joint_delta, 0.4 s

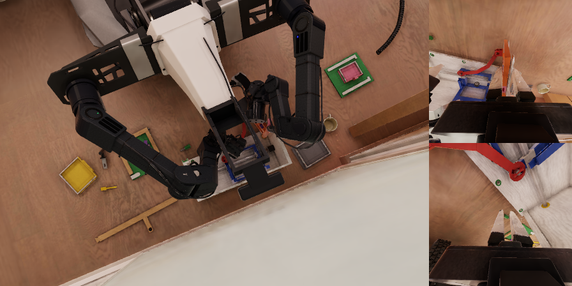R joints 52 131 -66 -22 -51 -12, 149 -43 106, 3 -13 -99, 71 -69 11, 11. L joints -46 125 -15 -75 41 141, 78 152 153, 1 0 -100, -17 98 0, 17. Camera 328 -115 1494, -13 6 -99, 42 91 0

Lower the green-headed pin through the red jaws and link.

R510520524474450680504 L500500500500500500487
